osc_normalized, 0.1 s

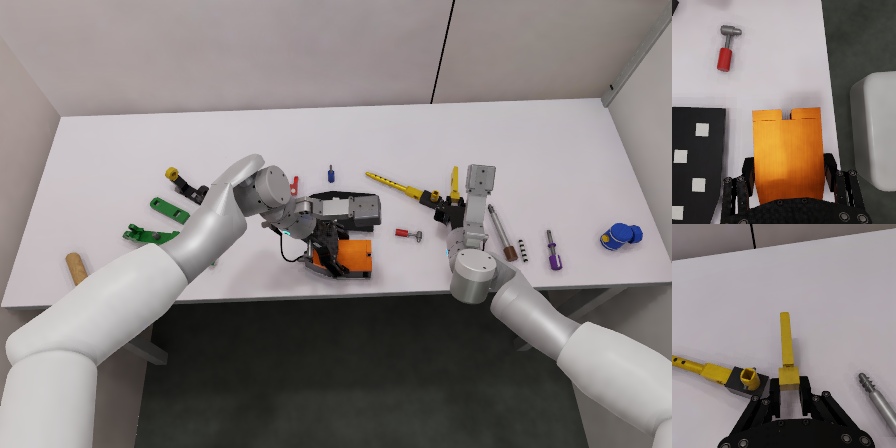R 633 -244 47, 86 -11 -51, -13 -99 0, 17. L 511 -13 57, 0 -49 -87, -100 1 0, 64. Camera 147 -7 867, 47 1 -88, 0 -100 -1

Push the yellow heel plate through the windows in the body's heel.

[-0.063, -0.005, 0.037, -0.026, -0.056, -0.016, 1.00, 0.000, 0.000, 0.000, 0.000, 0.000, 0.000, 0.36]
